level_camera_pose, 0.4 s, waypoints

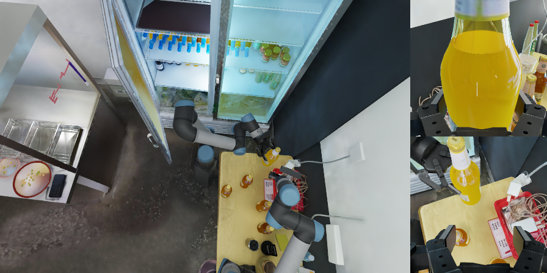R 394 1158 237, 20 87 45, 91 0 -41, 62. L 412 1341 403, 53 34 -78, -83 1 -56, 67. Camera 1695, 0 93 37, 100 0 0
R598790309520587545591500459062 L603835351553534422417501444067

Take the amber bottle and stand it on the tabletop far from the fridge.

R603778318520582554593501464062 L608829334546534418412500452027
